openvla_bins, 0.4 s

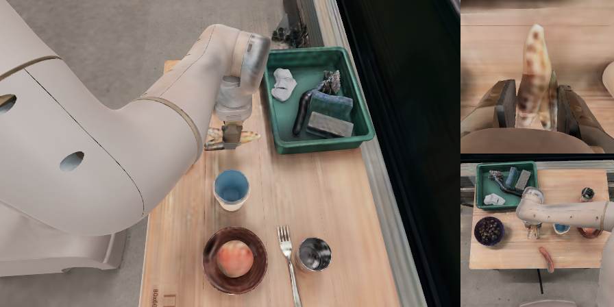R 1 -45 780, 0 44 90, 3 90 -44, 53. Camera 754, 0 -45 -89

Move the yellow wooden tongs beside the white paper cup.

129 148 134 127 128 127 19
